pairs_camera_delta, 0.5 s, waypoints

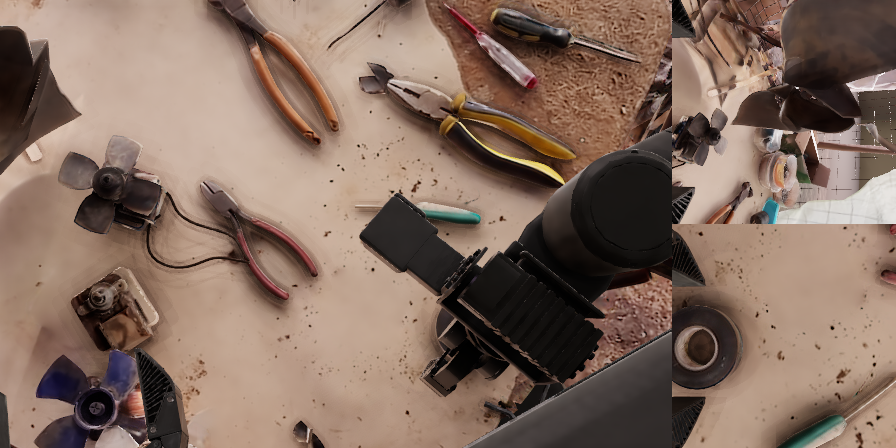R 133 101 785, 1 19 98, 65 -75 14, 87. L -207 98 626, -26 -86 44, 97 -25 7, 108. Camera 811, 0 -18 -98

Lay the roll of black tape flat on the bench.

R: position x=-2 y=-13 z=-58 rotation rx=+0.5 ry=-0.5 rz=+0.1 grip=+1
